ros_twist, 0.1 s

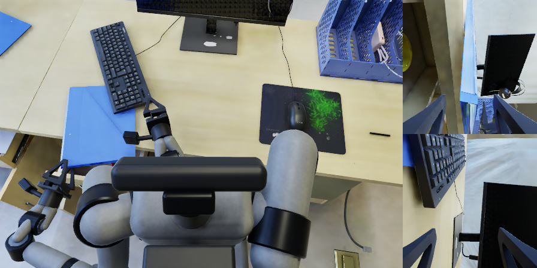R 379 136 94, 93 34 -12, 11 4 99, 65. L 215 405 9, 97 -24 -1, 1 -1 100, 49. Camera -113 -9 859, 46 -1 -89, -1 -100 1

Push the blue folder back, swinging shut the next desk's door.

right_twist: {linear: {x: 0.000, y: 0.000, z: 0.000}, angular: {x: 0.00, y: 0.00, z: 0.00}}
right_gripper: {position: 0.066}
left_twist: {linear: {x: 0.069, y: -0.025, z: -0.005}, angular: {x: 0.00, y: 0.00, z: 0.00}}
left_gripper: {position: 0.047}
